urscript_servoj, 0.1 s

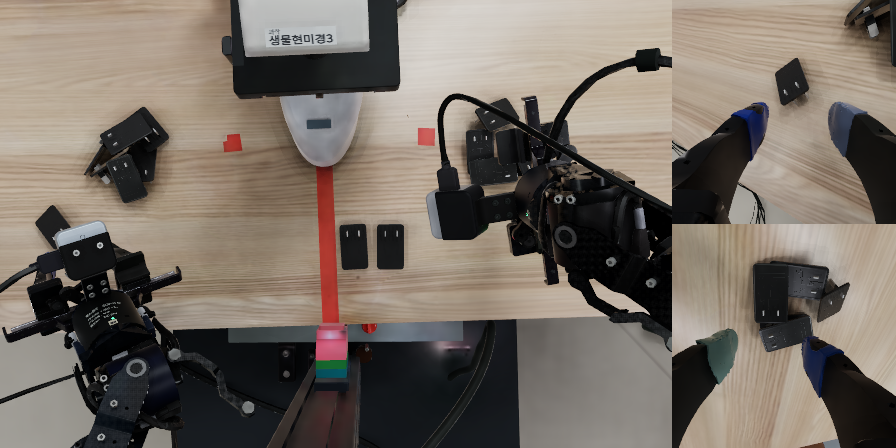R joints 25 57 -68 99 2 31 -33, 233 -187 75, 28 3 -96, 95 16 28, 43. L joints 28 -13 12 89 2 44 14, 167 267 58, 60 55 -59, 30 -83 -46, 40. Camera 154 -29 714, 6 3 -100, -2 -100 -3
servoj([0.4316, 0.9874, -1.1821, 1.7259, 0.0313, 0.5361, -0.5816]) # right
rq_move(148) # right
servoj([0.4873, -0.2206, 0.2009, 1.5557, 0.0281, 0.7715, 0.2506]) # left
rq_move(155) # left

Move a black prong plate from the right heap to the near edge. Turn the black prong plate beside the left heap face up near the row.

servoj([0.4317, 0.9880, -1.1821, 1.7259, 0.0313, 0.5373, -0.5816]) # right
rq_move(146) # right
servoj([0.4598, -0.0179, 0.0408, 1.3370, -0.2975, 0.6873, -0.3025]) # left
